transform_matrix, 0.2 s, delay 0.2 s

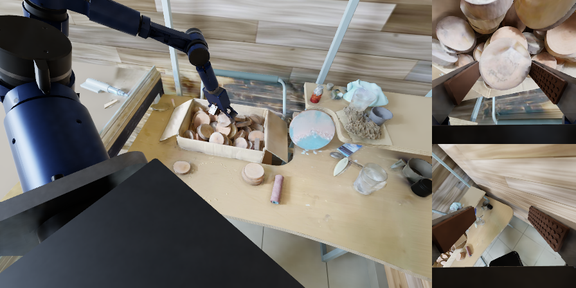R 325 -510 480, 77 -1 -64, -35 -84 -40, 75. L 518 440 119, 34 -8 -94, 1 100 -8, 71. Base. Head 42 50. Camera 8 42 720, 48 43 -77, 67 -74 0
right matrix: 0.536 -0.350 0.768 0.325 -0.535 -0.845 -0.012 -0.510 0.653 -0.404 -0.640 0.480; gripper: 0.075
left matrix: -0.940 0.014 0.340 0.518 -0.013 0.997 -0.078 0.440 -0.340 -0.077 -0.937 0.119; gripper: 0.071
base: 0.000 0.000 0.000
head: 0.732 0.871

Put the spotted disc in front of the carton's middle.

left matrix: -0.972 -0.116 0.205 0.478 -0.134 0.988 -0.074 0.421 -0.194 -0.099 -0.976 0.142; gripper: 0.056
base: 0.000 0.000 0.001
head: 0.730 0.871
